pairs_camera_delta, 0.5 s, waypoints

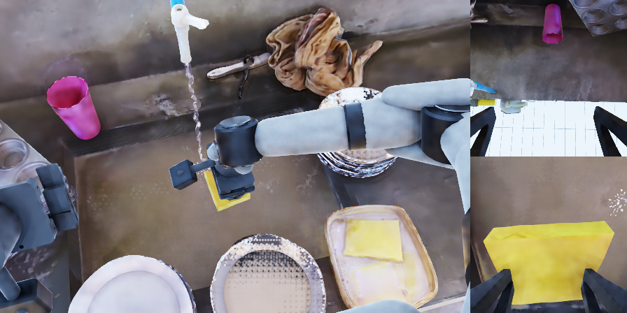R -9 57 827, 0 51 86, -28 -83 49, 56. L -243 33 457, -19 -35 92, -96 24 -11, 89. Camera 906, 0 -50 -86

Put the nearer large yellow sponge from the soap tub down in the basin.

R: position x=-42 y=+10 z=+54 rotation rx=+0.0 ry=+5.0 rz=+8.2 grip=-7 | L: grip=+1
